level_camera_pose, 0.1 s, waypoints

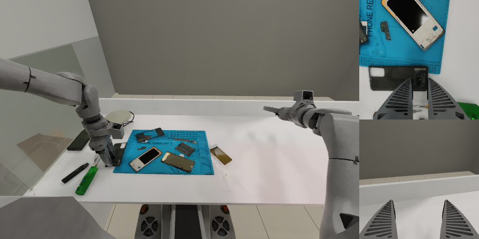R 510 405 639, 18 43 89, 98 0 -20, 119. L -324 557 437, 0 100 0, 7 0 -100, 37. Base. Camera 581, 0 59 81, 100 0 0
R628601410518543589598500480119 L419639359500600500507500400037 B500500500

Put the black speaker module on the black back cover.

L420635361500600500505500400053
